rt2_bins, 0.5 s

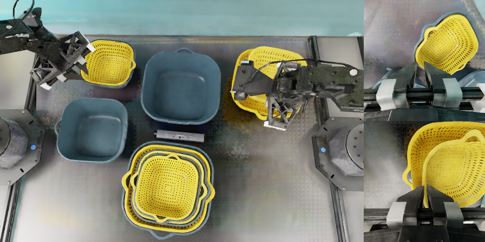R 118 -235 113, 21 -8 -98, 95 -21 22, 2. L 189 268 99, 14 -17 -98, 63 -74 22, 13. Camera -129 12 716, 29 -2 -96, 2 -100 3

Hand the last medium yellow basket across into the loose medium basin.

0 128 128 149 129 129 128 255 128 128 139 128 128 128 196
